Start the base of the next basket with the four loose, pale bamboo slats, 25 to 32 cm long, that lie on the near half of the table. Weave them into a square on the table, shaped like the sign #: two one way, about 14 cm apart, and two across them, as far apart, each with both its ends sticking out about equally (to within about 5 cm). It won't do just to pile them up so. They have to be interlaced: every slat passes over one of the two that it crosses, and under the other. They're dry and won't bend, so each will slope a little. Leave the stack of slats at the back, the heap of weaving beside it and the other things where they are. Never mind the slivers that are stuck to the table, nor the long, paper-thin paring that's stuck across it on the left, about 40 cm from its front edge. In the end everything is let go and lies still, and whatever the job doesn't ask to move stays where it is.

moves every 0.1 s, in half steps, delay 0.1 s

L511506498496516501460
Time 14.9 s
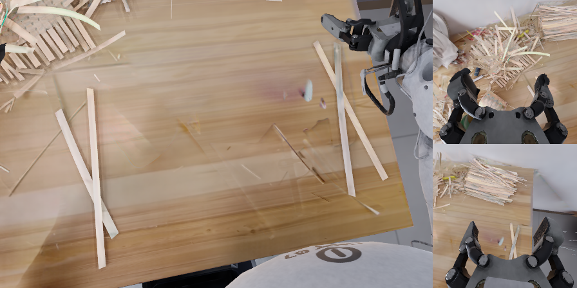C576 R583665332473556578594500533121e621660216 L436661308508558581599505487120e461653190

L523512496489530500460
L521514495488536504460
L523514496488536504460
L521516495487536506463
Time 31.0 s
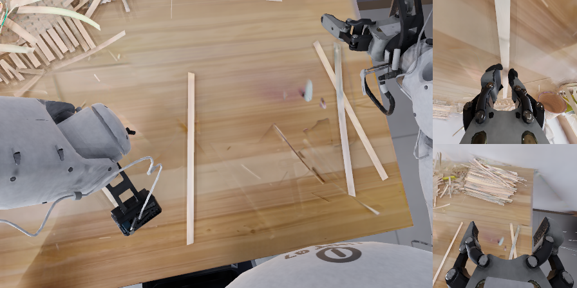C576 R583665332473556578594500533121e621660216 L483707272497600499420497440012e436582251

L554494532501462498490
L554496534501462498490e535514527
L553498536500464500490e537516528
L551500535500464500490
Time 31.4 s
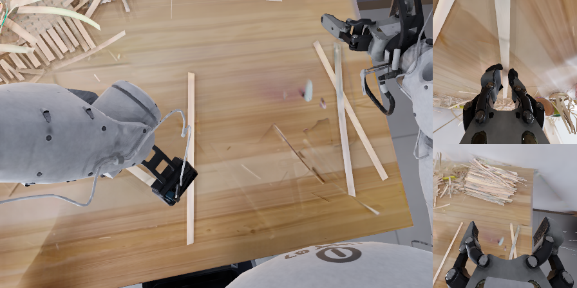C576 R583665332473556578594500533121e621660216 L492705278498600498440497420012e441586255

L554500534501462498490
L552500534500462500490
L554498534500462500490
L554500534500462500490
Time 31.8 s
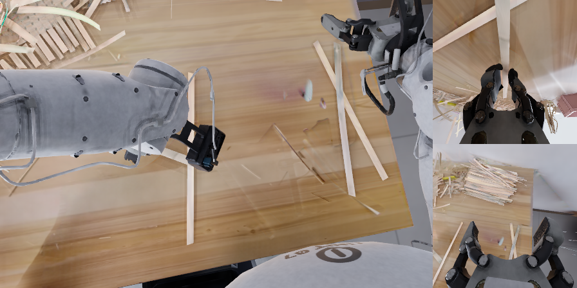C576 R583665332473556578594500533121e621660216 L501705285498600498465497406012e448590259

L554500534500462500490
L554500534501462498490
L554498532501462498490e531534509
L552500532500462500490e533538508
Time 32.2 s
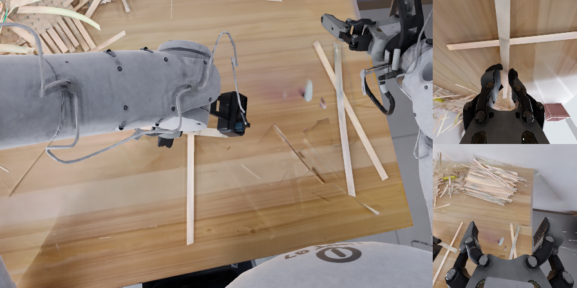C576 R583665332473556578594500533121e621660216 L510705291499600498492498400012e456594263

L556500529499462497490
L555500530499462497490
L552500532498462499490
L555500530498462499490
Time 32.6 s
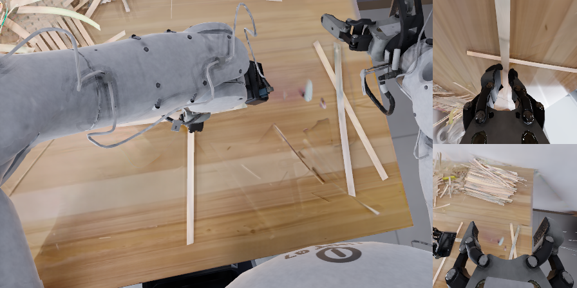C576 R583665332473556578594500533121e621660216 L519705297499600498520498402012e463600264

L555502530500462500490
L553502530500462500490
L535502515499478497490
L529506513499480497490e525524496
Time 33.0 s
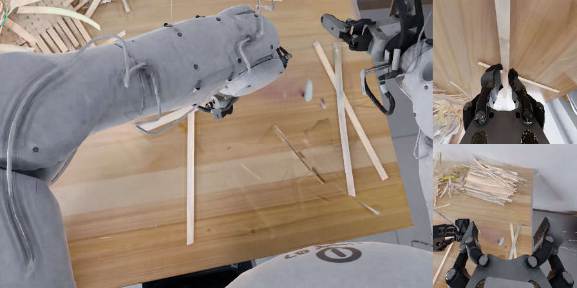C576 R583665332473556578594500533121e621660216 L529706303500600498544498410012e473605266

L529510515498476499490
L534510512499478497490
L523506506499486497490
L514510503498490499490
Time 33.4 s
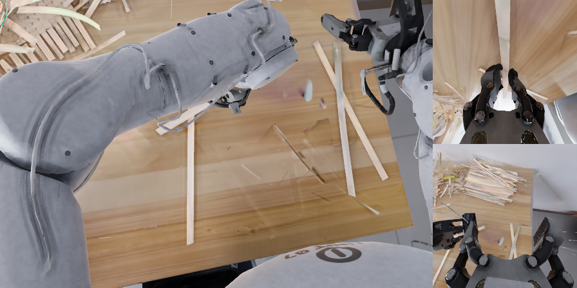C576 R583665332473556578594500533121e621660216 L533708306500600499556499417012e478609265

L511512500498492499490
L511514498498492499490
L511514500498492499490
L511514500499492497490
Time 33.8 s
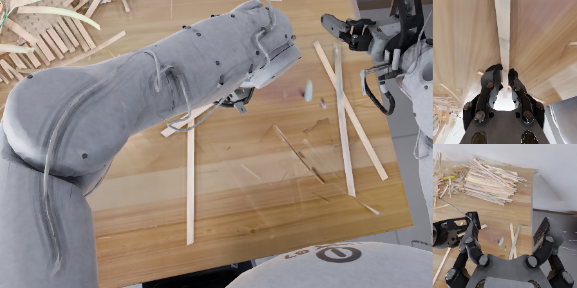C576 R583665332473556578594500533121e621660216 L534710307500600498561499421012e481611265

L509514499499492497490
L508510496
L508504496
L508500496
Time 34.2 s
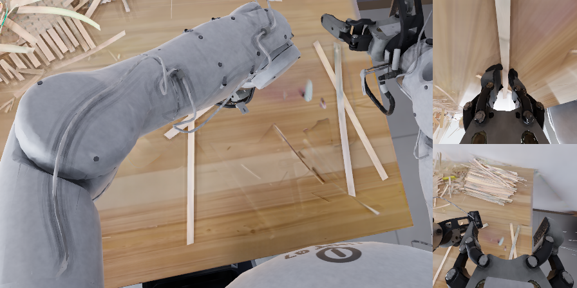C576 R583665332473556578594500533121e621660216 L535712307500600499564499423012e482612264

L506500496
L506500494
L506500494
L504500495
